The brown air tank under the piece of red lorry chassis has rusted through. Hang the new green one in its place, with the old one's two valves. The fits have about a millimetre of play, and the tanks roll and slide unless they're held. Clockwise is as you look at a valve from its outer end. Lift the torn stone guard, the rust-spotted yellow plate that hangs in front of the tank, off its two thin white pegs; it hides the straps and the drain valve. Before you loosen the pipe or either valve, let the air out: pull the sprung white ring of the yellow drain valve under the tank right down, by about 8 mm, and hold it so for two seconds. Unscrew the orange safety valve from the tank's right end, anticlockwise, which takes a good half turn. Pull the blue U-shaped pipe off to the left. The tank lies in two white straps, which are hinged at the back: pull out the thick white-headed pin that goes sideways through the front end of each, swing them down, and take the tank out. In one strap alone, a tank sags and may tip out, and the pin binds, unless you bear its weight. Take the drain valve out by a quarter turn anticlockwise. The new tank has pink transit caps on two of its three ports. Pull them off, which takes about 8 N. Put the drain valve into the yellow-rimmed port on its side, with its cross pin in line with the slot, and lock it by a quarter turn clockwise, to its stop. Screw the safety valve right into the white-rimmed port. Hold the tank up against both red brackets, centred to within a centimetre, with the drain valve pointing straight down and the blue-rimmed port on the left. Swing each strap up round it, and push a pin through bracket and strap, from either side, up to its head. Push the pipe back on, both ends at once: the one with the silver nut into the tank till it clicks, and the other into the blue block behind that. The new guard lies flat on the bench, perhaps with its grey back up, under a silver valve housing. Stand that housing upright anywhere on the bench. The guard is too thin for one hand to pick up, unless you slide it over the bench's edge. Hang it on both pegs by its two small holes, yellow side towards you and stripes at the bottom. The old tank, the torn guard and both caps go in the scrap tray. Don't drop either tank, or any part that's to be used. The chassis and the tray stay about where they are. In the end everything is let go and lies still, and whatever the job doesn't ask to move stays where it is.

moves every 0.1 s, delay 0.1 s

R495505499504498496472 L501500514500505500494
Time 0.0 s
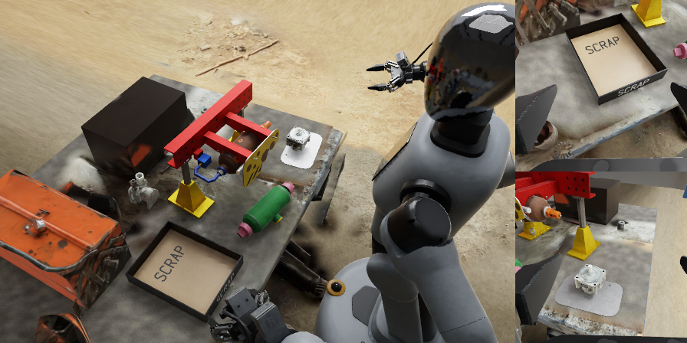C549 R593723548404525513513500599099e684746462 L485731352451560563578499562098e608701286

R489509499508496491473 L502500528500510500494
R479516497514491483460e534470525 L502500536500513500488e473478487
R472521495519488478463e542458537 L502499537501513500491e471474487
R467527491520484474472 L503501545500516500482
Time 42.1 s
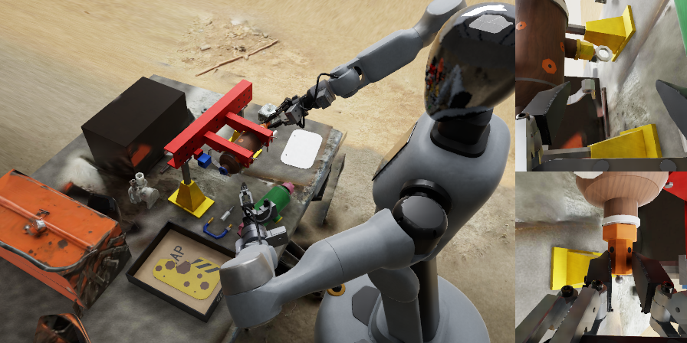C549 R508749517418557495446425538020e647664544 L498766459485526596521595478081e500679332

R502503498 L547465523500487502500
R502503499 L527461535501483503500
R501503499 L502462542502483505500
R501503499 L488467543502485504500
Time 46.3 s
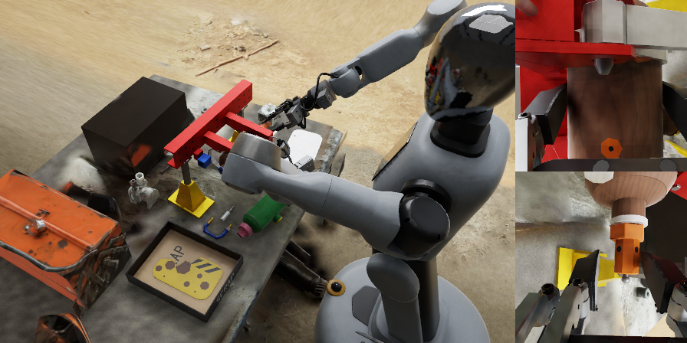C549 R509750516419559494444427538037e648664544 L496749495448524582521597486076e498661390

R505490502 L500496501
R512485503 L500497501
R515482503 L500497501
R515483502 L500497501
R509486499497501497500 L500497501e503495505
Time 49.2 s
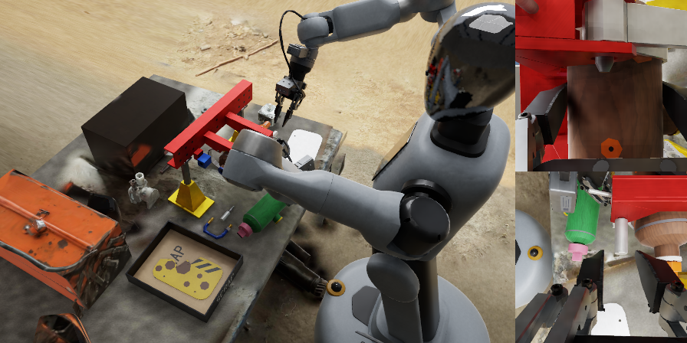C549 R519735502467582453418500557029e631650543 L495749495448524582521597485076e499660391

R493516492 L500497502
R492518490 L501497502
R493516491 L501497502
R493513493 L500497502
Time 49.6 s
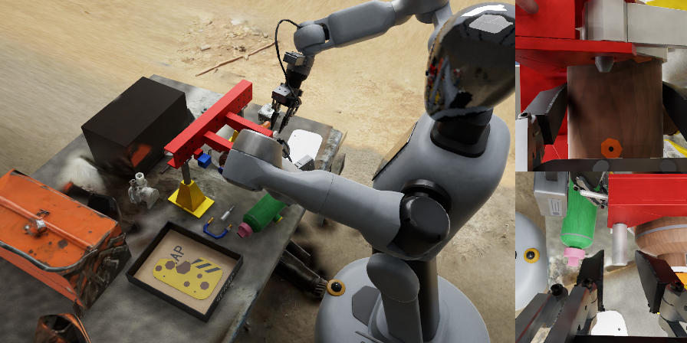C549 R516740499467582453418500557029e627651543 L495749495448524582521597485076e499660391

R496508497501500500471 L500497502
R499503499501500500471 L501497502
R500501500500499500481 L501497502
R500500500500499500487 L500497502
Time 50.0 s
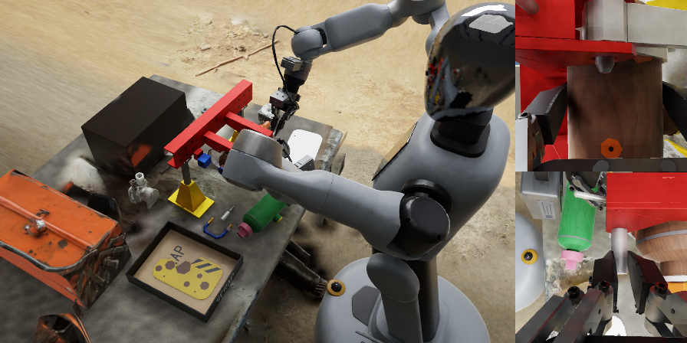C549 R515743498467582453418500557014e625652543 L495749495448524582521597485076e499660391

R500500500500500500487 L500497502
R500500500500500500487 L501497502
R503500504 L501497502
R506500508 L500497502
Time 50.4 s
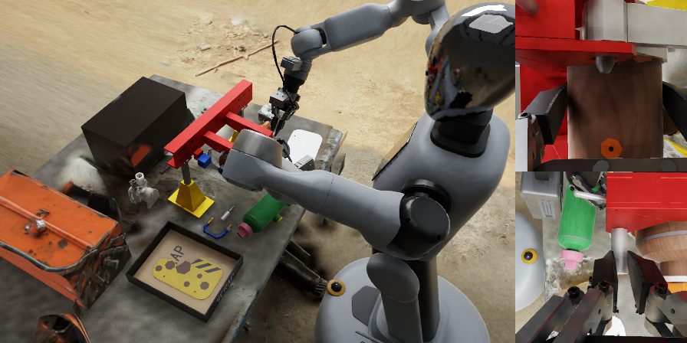C549 R515743498468582453418500557014e625652543 L495749495448524582521597485076e499660391

R508500512 L500497502
R509500513 L501498502
R509500514 L501498502
R509500514 L500497502
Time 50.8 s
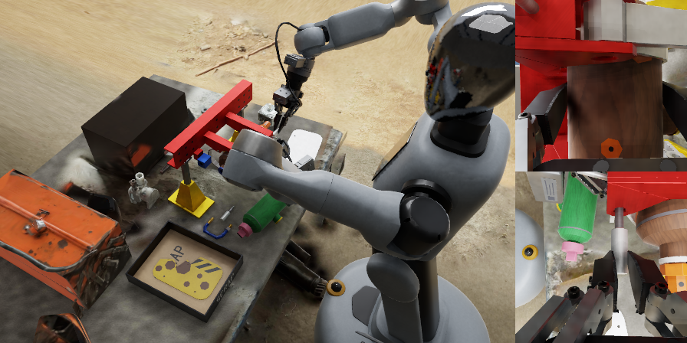C549 R518743503468582453417500556014e628652543 L495749495448524582521597485076e499660391

R508500513 L500497502
R507501512 L501498502
R504500507 L501498502
R501500503 L500497502
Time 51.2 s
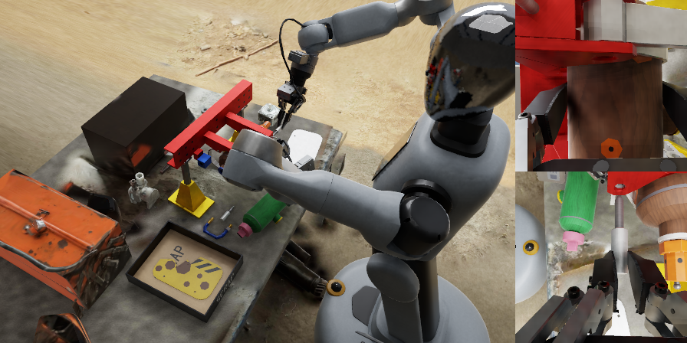C549 R521743507468582453418500557014e631653543 L495749495448524582521597485076e499660391

L500497502
L501498502
L501498502
L500497502
L500497502
L501498502
L501498502
L500497502
L500497502
L501498502
L501498502
R504511501 L500497502
R507521501 L500497502
R515542501 L501498502
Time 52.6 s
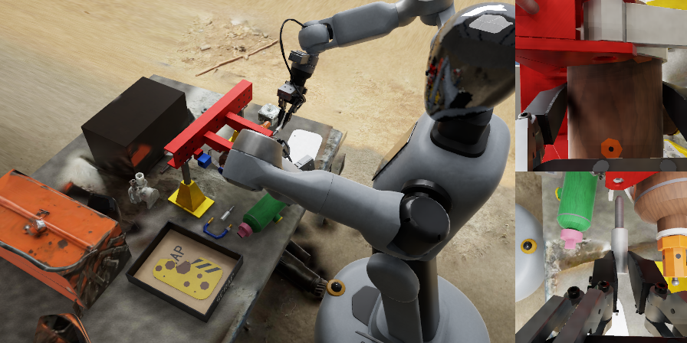C549 R521745508467582453417499556014e632654544 L495749495448524582521597485076e499660391

R519555500 L501498502
R517565500 L500497502
R510567500 L500497502
R497566501500501498490 L500498502
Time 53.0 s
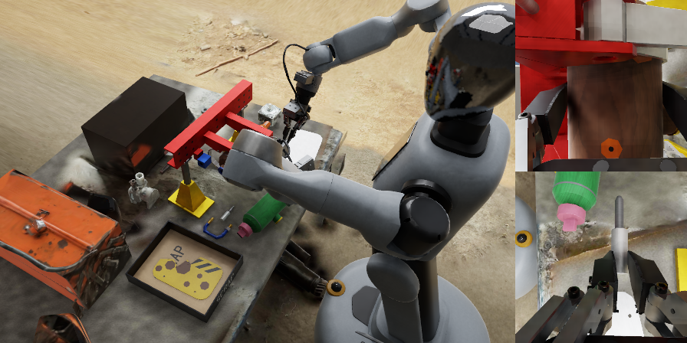C549 R526766508467582453417499556014e630661545 L495749495448524582521597485076e499660391

R488565502 L501498502
R487552502 L501497502
R491541504 L500497502
R494529503 L500498502
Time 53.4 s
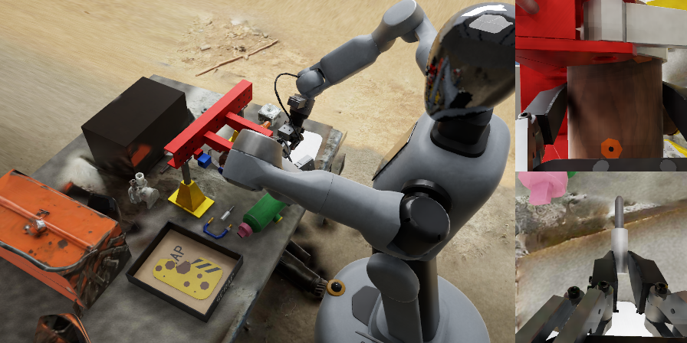C549 R523789509468583453417500556014e617669545 L495749495448524582521597485076e499660391

R497524501 L501498502
R499518501 L501497502
R500513500 L500497502
R499506500500500500514 L500498502
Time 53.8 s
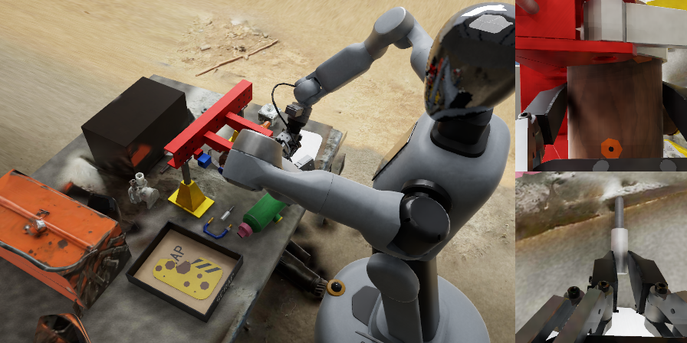C549 R522798509468583454418500557014e612674544 L495749495448524582521597485076e499660391

R499502499500500500513 L500498502
R500502500500500500511 L501497502
L501497502
L500498502
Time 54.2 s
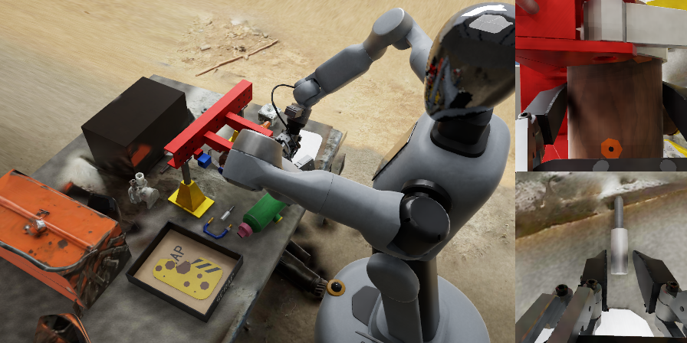C549 R522798509468583454417500556025e612674544 L495749495448524582521597485076e499660391

L500498502
L500497502
R500490499 L500497502
R500479499 L501498502
R501463498499500501500 L501498502
R503453496498500502500e529485504 L500497502
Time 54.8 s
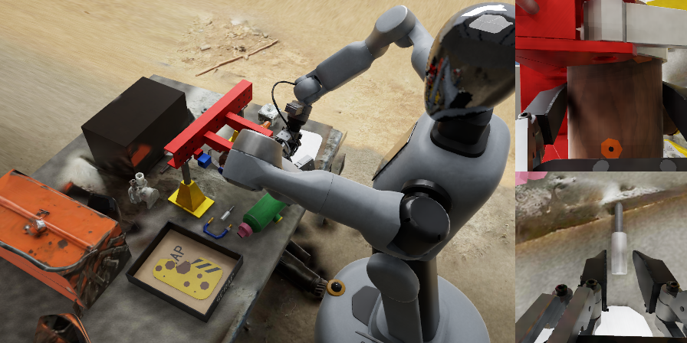C549 R522794509468583453417500556025e615672544 L495749495448524582521597485076e499660391

R507443491494500504493e540487505 L500497502
R510437486491500506493 L500498502
R505436484490500507494 L500498501
R499436481490500507500 L501498502
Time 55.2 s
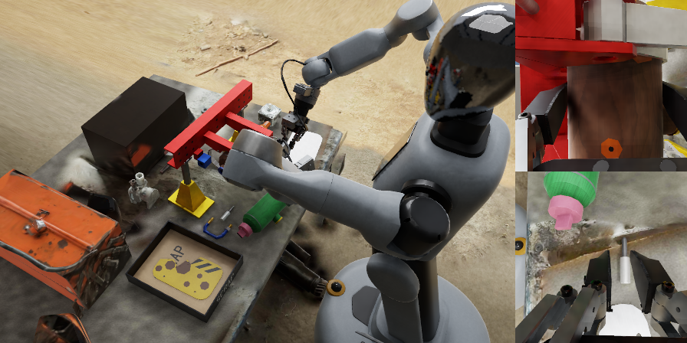C549 R525771506464576446418501557020e628667546 L495749495448524582521597485076e499660391

R485443478490500507500 L501498502
R474450478491500507500 L500498502
R477466482494499505500 L500498502
R483476488496499504500 L500497502
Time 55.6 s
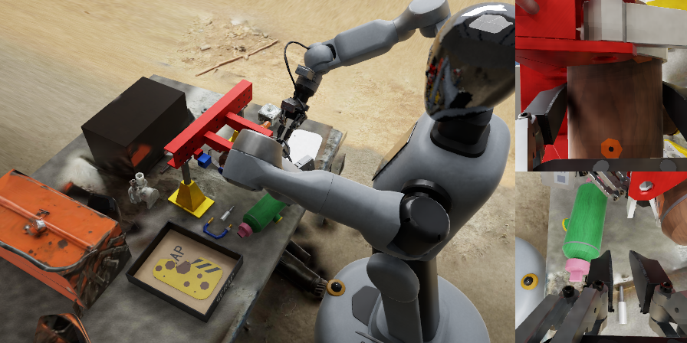C549 R519750497457565437418501557018e634664546 L496749495448524582521597485076e499660391

R492489495498500502500 L500497502
R497496499 L500498502
L501498502
L500498502
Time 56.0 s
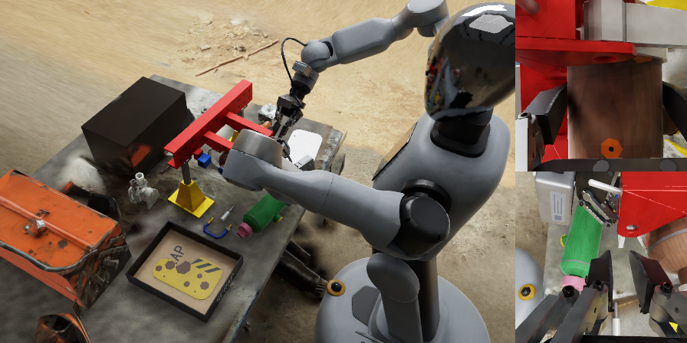C549 R516746495456562435417500556018e632664545 L496749495448524582521597485076e499660391

L500498502
L500497502
L500497502
L501498502
L500498502
L500498502
L500498502
L500498502
L500497502
R497504496 L500498501
R494507493 L500498501
R492512488 L500498501
R490513487500500501500 L500498501
R491512488 L500498501
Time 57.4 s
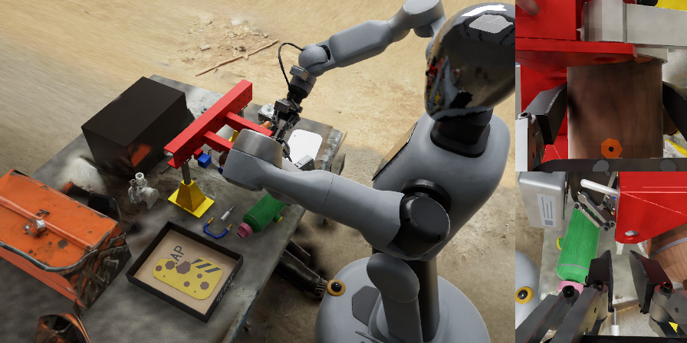C549 R513749492455562436418499557018e629664545 L496749495448524582521597486076e499660391

R494510490 L500498501
R497505494500500500482
R499502498500500501482
R500500499500500501489
